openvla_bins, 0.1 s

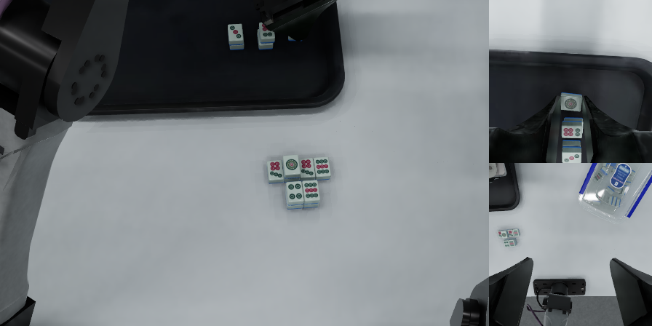R 269 -172 533, -1 -6 100, 100 1 1, 87. L 66 -166 836, 54 30 78, 10 90 -42, 24. Camera 717, 1 -43 -90

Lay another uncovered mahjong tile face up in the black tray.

128 128 128 128 128 128 255 128 128 128 128 128 128 39
